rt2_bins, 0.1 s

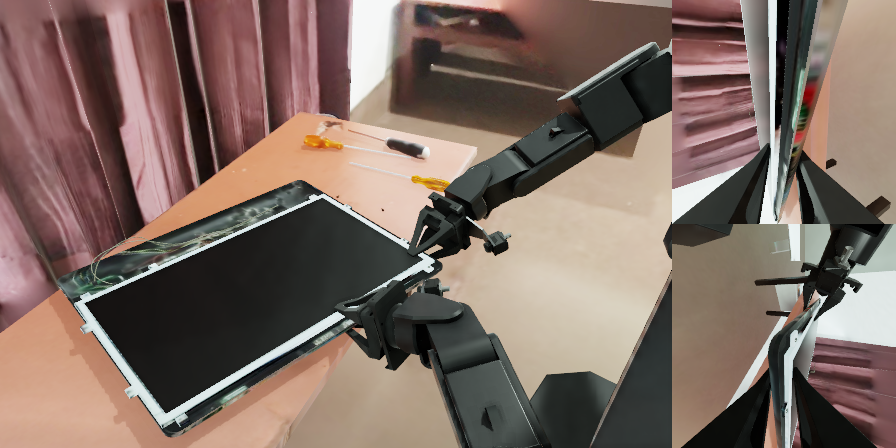R 395 -60 28, 16 91 -38, 7 37 93, 24. L 396 122 26, 93 2 -36, -36 1 -93, 27. Camera 41 583 573, 52 -65 -56, -78 -63 0

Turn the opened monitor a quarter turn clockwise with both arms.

0 122 133 128 128 129 121 241 128 133 128 129 128 121 243
